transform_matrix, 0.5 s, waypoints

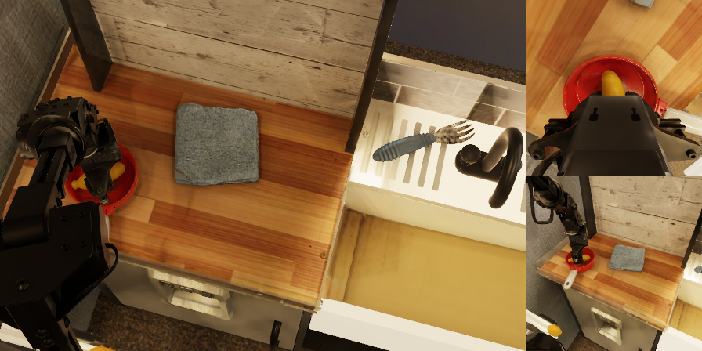R 271 139 166, -2 -1 -100, -80 -60 3, 22. Camera 16 -135 999, 34 9 -93, 26 -96 0
matrix: 0.597 -0.802 -0.025 0.271 -0.803 -0.596 -0.013 0.139 -0.005 0.027 -1.000 0.166; gripper: 0.022

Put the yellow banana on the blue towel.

matrix: 0.599 -0.800 0.022 0.274 -0.800 -0.599 -0.001 0.140 0.014 -0.017 -1.000 0.201; gripper: 0.000
